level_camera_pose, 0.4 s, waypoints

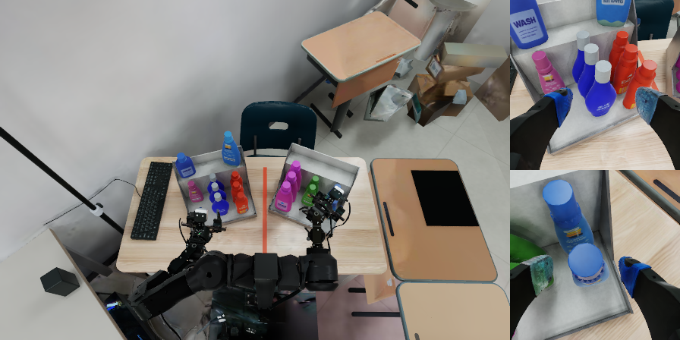R 316 1163 523, 52 65 56, 73 0 -69, 59. L -195 1070 451, 12 35 93, 99 1 -13, 60. Camera 1345, -1 86 51, 100 2 0
R579791381552565556573500431059 L451768363512535593599501487060

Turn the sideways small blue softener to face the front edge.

R574778373540554574588500453061 L451768363512535593599501487061
